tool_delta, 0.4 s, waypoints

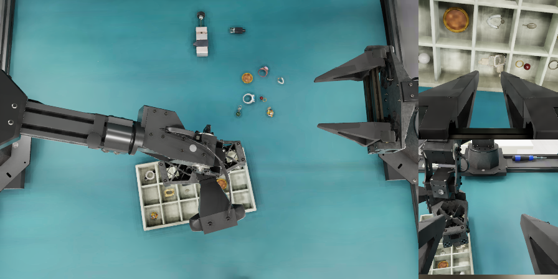R 169 521 161, -100 9 -1, -1 0 100, 64. L -15 735 89, -2 100 0, -96 -2 -26, 19. Camera 794, 0 98 20, 100 0 0

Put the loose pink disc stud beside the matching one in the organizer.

R477522538493470494500 L459536490500500462545
